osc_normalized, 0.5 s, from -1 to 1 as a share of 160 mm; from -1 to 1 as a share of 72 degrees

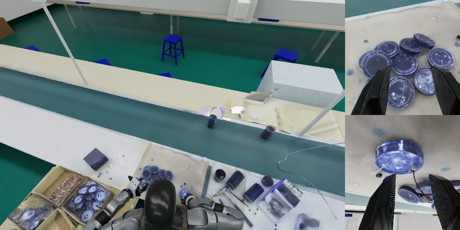R 146 -100 44, 46 32 -83, -57 82 0, 35. L 204 134 135, 67 -57 -48, -65 -76 1, 43. Camera -103 -54 1101, 65 2 -76, 1 -100 -3

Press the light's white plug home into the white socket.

[0.003, -0.302, 0.046, -0.001, 0.007, -0.002, 0.15, 0.000, 0.000, 0.000, 0.000, 0.000, 0.000, -0.05]
